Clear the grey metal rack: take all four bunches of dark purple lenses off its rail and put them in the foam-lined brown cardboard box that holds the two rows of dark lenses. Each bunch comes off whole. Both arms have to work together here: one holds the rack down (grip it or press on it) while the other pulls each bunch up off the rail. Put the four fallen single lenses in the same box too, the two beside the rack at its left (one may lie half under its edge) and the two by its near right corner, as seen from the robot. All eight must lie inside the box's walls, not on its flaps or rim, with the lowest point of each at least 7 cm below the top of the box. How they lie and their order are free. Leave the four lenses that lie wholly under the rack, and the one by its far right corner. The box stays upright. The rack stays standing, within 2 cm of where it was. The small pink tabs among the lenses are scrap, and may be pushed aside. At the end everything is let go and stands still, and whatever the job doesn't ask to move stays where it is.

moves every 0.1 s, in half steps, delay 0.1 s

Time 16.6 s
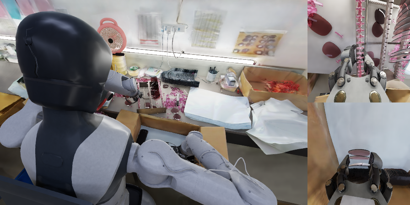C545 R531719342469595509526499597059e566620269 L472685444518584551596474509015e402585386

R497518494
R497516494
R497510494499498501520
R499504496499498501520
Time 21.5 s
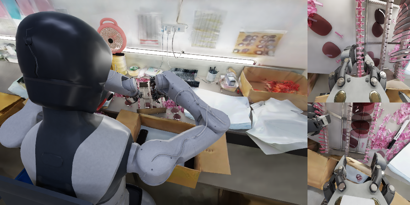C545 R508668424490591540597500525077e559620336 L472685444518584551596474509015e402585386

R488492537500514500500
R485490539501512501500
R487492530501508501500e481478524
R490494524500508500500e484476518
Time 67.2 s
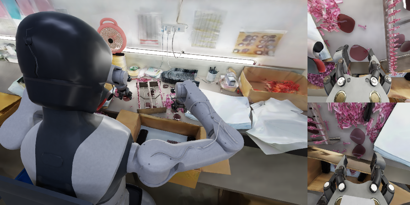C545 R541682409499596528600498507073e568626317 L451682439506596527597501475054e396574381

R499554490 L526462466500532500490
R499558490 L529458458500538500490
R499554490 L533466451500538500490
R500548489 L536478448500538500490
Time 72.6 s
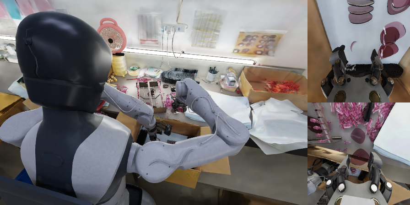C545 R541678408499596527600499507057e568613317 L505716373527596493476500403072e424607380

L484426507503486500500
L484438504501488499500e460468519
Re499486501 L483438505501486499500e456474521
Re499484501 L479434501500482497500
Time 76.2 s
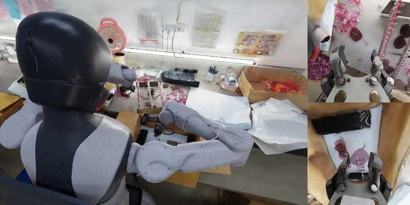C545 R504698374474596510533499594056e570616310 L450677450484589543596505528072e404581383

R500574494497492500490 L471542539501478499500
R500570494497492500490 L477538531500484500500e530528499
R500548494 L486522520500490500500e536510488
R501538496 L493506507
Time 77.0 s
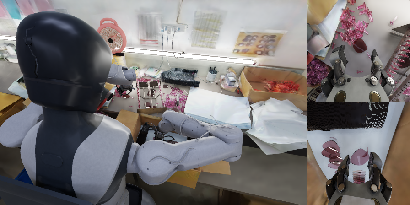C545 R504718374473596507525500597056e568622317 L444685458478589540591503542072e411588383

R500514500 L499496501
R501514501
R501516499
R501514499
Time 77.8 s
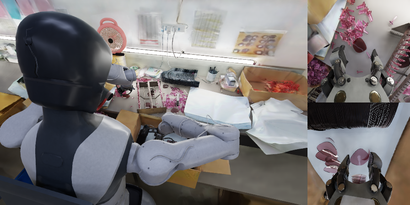C545 R504723373473596507525500597056e568623319 L444685458477588541591504542072e415587381

R503502500500500500518
R503500500500500500516
hold
hold
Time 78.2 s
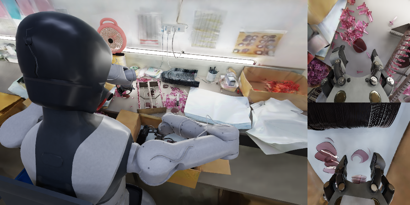C545 R504723373473596507525500597073e568623318 L444685458477588541591504542072e415587381

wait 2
R501476501 L498522507
R501452501 L496542513
R499432504501502499500 L493556510
R498426507503504500500 L494556511
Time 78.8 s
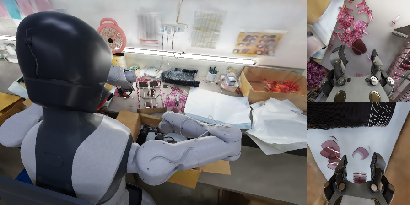C545 R504716372474596506526501597073e569621316 L444691460478589541591504542072e415591382

R498422507504508501500 L496542507
R501422507503514500500 L497528503
R501430507503512500500 L500518503
R501430510506514500500 L499510501
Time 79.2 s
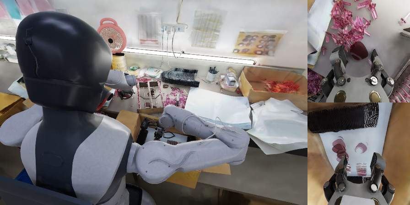C545 R504702373474596508533501595073e570617311 L443697461477588541591504542074e416596384

R503426509504518499500 L499508501
R503426509503516500500 L497508500
R511430520506524500500e503498480 L497508500501500501460
R518432530506532500500e502498484 L497508500501502501460
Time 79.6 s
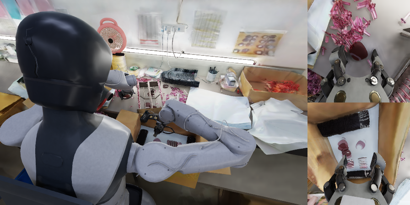C545 R505688375476596513546499589073e571615307 L443697460476588540590505543066e416597384

R511454520503522500500 L506508503501504499460
R500500500500500500500 L500500500500500500460
R500500500500500500500 L500500500500500500460
L504502501501502499460
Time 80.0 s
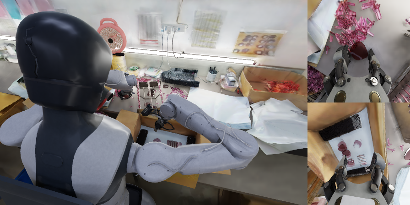C545 R506684376476596516553499585073e571615306 L441696460473588539590507544050e416596384

R501492504 L508502503501502499460
L507502504501502499460
L507502504500502497460
L507502504
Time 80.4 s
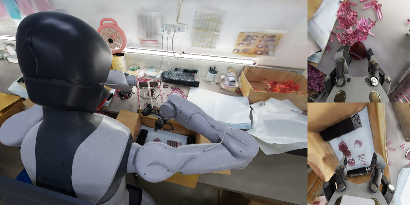C545 R506683376476596516554499584073e571615306 L441696460473588539590508543050e416596384

L507502504
L504504501
L503506500
L503506500
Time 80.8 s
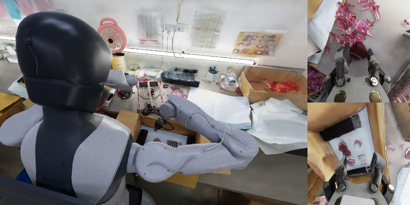C545 R507683377477596516554499584073e571614306 L442696460474588540590507543050e416595383

R501472501 L503492497
R503442503500502500500 L503478494
R514442523504518499500 L504452493503502497490
R526460539506534500500 L503436494503502494490
R529480541504538501500 L503438497
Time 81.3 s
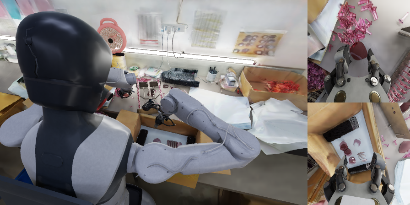C545 R509674380479596520565498576073e571613306 L443688459477588541591505542049e415590382

R531490540503536500500 L500448497501502496490
R528496540503536500500 L500474497
R528498540503538500500 L500490500
R528500540503538500500
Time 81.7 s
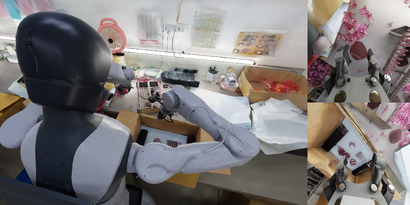C545 R515672388485595527583497555073e570612308 L443682458479588542591503541049e413584380

R528502540503536500500
R529504539503536500500
R529504539503536500500
R529504539503538500500 Le509498494
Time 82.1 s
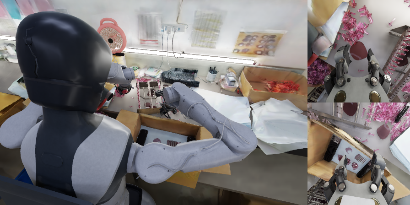C545 R522672396493594532595496530073e569611311 L443682458479588542591503541049e414584380

R529506539503538500500 Le510498493
R528506537501536501500
R528506537501536501500
R528506540503538500500
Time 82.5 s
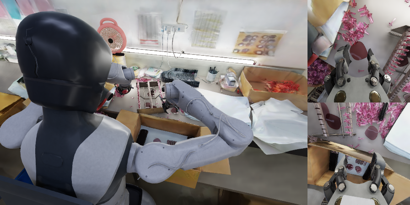C545 R528672404502594535600497502073e568610316 L443682458479588541591503541049e414584379

R528506540503536500500e487490535
R528512540501536499500
R531518540501538499500
R524528533500530500500
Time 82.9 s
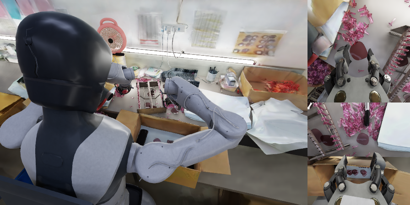C545 R534673413512593535597497474073e566609322 L443682458479588542591503541049e415583379

R518532524500520500500
R512530519500516500500
R507522513500510500500
R504520510500506500500
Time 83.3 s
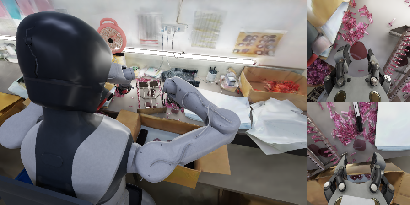C545 R537678416516593533593497463073e564611327 L443682458479588542591503541049e415583379

R504518507500506500500
R504518504500506500500
R504514504
R504514504500502500500
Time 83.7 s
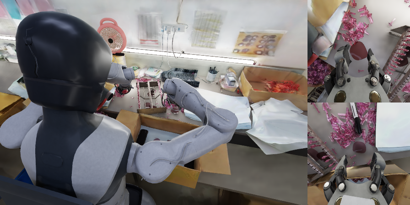C545 R538681418518593533591497459073e563613329 L443682458479588542591503541049e415583379

R503512506500504500500
R501512504
R501512504500502500500
R501508501
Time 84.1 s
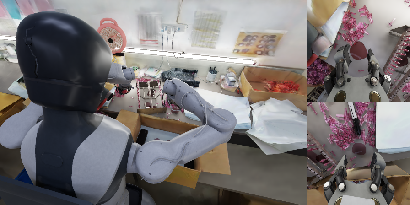C545 R539683419518593533590497457073e563614329 L443682458479588542591503541049e415583379

R501504501
hold
hold
hold
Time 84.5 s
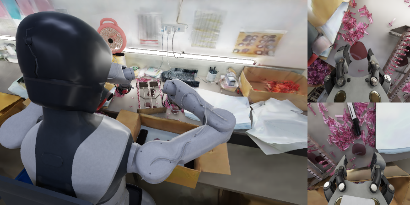C545 R539684419518593532590497457073e563615330 L443682458479588542591503541049e414582379

hold
R501524504 L504492493500510500490
R501546507 L509482486500520500490
R501560504 L512472475499530501490
R501560504 L516466471499536501490
R501548501 L520468463499536501490
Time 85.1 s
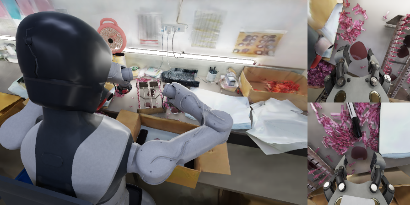C545 R539693421519593533590497457073e562618331 L446678454487589545598503521049e413576376

R500538497 L520472461499536501490
R499518499 L526482452496538501490e468464490
R499510496 L528486448496538501490e463470494
R499510493500500500460 L538494441496536499490
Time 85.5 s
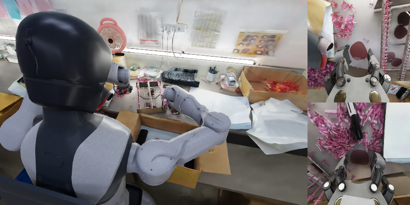C545 R539696421518592534590498457073e562621332 L450674447497589546600505497049e409569372

R499510493500500500460 L538500438497536500490
R503512492497502500460 L536504437499536501490
R506512489494502500460e500490503 L536504437499536501490
R506494489496502499460e500480500 L538502438499536501490e483488497
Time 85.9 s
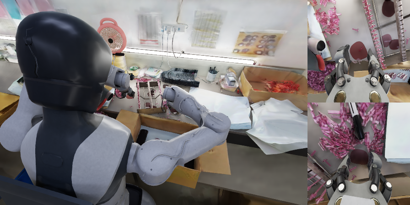C545 R539696422518592535590499457055e562621332 L458674435509590543596505471049e407564369

R506474489496500499460 L538502438499536501490e482492501
R500448492 L539504437497534500490
R499430493 L538504435497534500490
R500438492 L538504435497536500490
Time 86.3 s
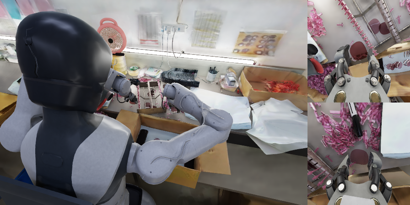C545 R538688420518593532590498457055e562615331 L467675421520590538584505446049e405562367

R500452492 L538504435499536501490
R502478493 L536504437499536501490e496500501
R503494497 L538504435499536501490e494502506
R504502496 L539506434497536500490
